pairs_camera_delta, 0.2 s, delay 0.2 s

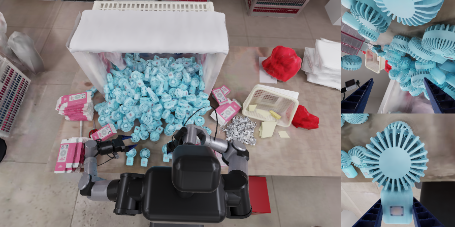R 2 269 1171, -37 48 80, 91 37 19, 43. L -261 195 1252, 81 -9 58, -54 -53 66, 86. Camera 1348, 1 -41 -91

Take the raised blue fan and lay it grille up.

R: position x=+20 y=+49 z=+39 rotation rx=+6.9 ry=+5.4 rz=-7.1 grip=-43 | L: position x=-21 y=-5 z=+26 rotation rx=+0.1 ry=-11.2 rz=+3.7 grip=+1
